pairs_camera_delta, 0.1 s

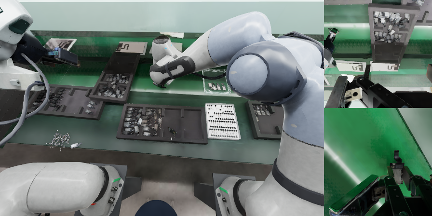R -1 -154 869, 1 42 91, -63 71 -32, 21. L -320 -147 434, 8 -4 100, -100 -4 8, 88. Camera 704, -3 -47 -88

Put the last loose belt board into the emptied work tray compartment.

R: position x=+12 y=+17 z=-34 rotation rx=+8.3 ry=+2.2 rz=-0.9 grip=-21 | L: grip=+1
